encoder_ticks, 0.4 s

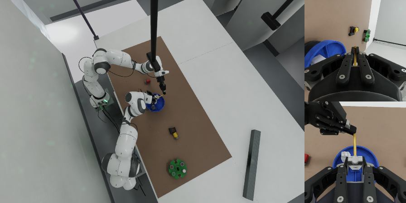R joints 2 2 49 -116 -46 134 79, 476 43 250, 63 1 -78, 2 -100 1, 31. L joints 11 20 -33 -104 -60 116 18, 581 56 216, -12 -88 -46, 3 -46 88, 7. Camera 273 -331 1453, 13 28 -95, 91 -42 0
2073,2067,2605,729,1520,3572,2945,31,2177,2270,1670,861,1368,3371,2255,7

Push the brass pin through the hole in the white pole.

2073,2069,2604,726,1517,3579,2951,0,2179,2254,1668,842,1358,3374,2255,0
